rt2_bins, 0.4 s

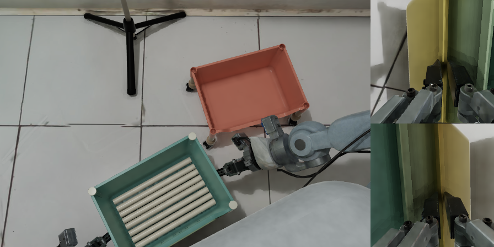R 226 -105 167, 16 73 -66, 3 -68 -74, 8. L 208 201 168, 25 -70 -67, 5 -68 73, 9. Camera 116 35 1197, 26 -13 -96, -44 -90 0

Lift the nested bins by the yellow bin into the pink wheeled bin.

0 140 99 186 127 129 124 255 145 100 187 128 128 123 255
